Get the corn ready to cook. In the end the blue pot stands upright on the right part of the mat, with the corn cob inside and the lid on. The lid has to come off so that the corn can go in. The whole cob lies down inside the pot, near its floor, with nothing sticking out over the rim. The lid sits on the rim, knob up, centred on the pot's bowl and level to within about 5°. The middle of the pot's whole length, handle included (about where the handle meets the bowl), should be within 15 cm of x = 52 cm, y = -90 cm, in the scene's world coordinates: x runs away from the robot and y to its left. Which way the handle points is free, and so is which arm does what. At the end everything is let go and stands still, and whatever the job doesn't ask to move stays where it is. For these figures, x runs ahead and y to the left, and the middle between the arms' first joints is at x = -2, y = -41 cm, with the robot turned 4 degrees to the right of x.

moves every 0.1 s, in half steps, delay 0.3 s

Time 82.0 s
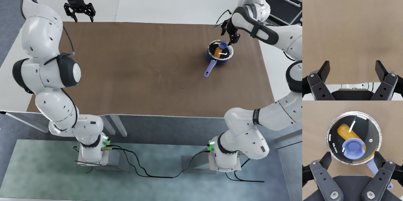C565 R624725459498600499533500406087e656655345 L409683456503600497600497495088e410634340

R516460495497494505500
R508478493494492506500
R502488492494492506500
R502490492494492506500
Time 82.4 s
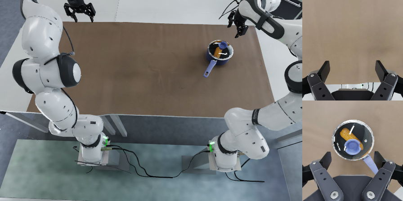C565 R628711460499600500532501405087e653652344 L409683456503600497600497495088e410634340

R501490494496492507500
R503490495496494507500
R503490495496494507500
R503490495496494507500
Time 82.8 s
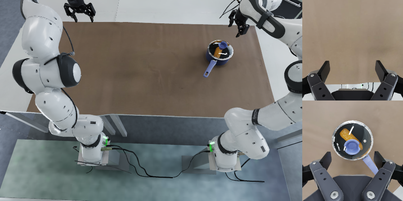C565 R629710460499600500532500405087e653652344 L409683456503600497600497495088e410634340

R503490495496494507500
R503490495496494507500
R502490496497494505500
R501494498498496504500
hold
R495502502
R493502501
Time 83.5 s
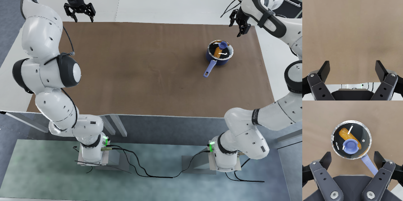C565 R630709459498600499534499406087e653652344 L409683456503600497600497495088e410634340

R495502502
R495502502
R495502502
R495502502
R495502502
R496502503
R496504503
R499504502
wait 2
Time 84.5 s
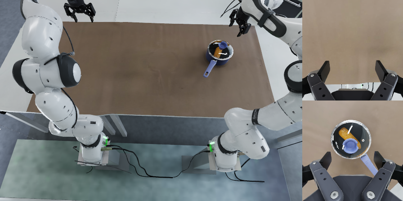C565 R629708459498600498535499406087e653652344 L409683456503600497600497495088e410634340

hold
hold
hold
hold
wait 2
